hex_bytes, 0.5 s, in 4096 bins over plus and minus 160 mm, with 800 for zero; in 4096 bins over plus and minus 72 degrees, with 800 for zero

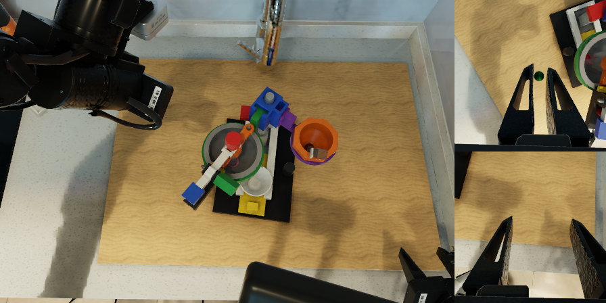R 278 529 40, -2 67 74, 100 -1 3, 48. L -102 437 255, 29 85 43, 87 -5 -49, 8. Camera 706, 0 93 36, 100 0 0

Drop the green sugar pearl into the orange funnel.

8008008008008008007AC8C0AA68747838338BBFA1
